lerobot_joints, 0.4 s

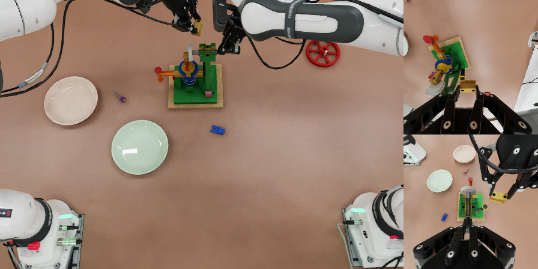R joints 25 18 15 -106 19 135 -63, 487 -48 239, -3 38 -92, 100 1 -3, 12. L joints -4 36 -40 -87 1 129 -109, 576 35 250, -3 -43 -90, 96 -27 10, 44. Camera -66 13 1039, 33 1 -94, -2 -100 -2
{"right_j1.pos": 25.1, "right_j2.pos": 17.7, "right_j3.pos": 15.4, "right_j4.pos": -106.4, "right_j5.pos": 19.2, "right_j6.pos": 135.1, "right_j7.pos": -63.0, "right_grip.pos": 13, "left_j1.pos": -3.8, "left_j2.pos": 36.3, "left_j3.pos": -40.1, "left_j4.pos": -86.5, "left_j5.pos": 1.2, "left_j6.pos": 129.3, "left_j7.pos": -108.7, "left_grip.pos": 50}

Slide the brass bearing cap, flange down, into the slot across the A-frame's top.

{"right_j1.pos": 25.1, "right_j2.pos": 17.7, "right_j3.pos": 15.4, "right_j4.pos": -106.4, "right_j5.pos": 19.2, "right_j6.pos": 135.1, "right_j7.pos": -63.0, "right_grip.pos": 0, "left_j1.pos": -4.4, "left_j2.pos": 31.5, "left_j3.pos": -40.7, "left_j4.pos": -94.6, "left_j5.pos": -6.2, "left_j6.pos": 138.1, "left_j7.pos": -122.7, "left_grip.pos": 5}
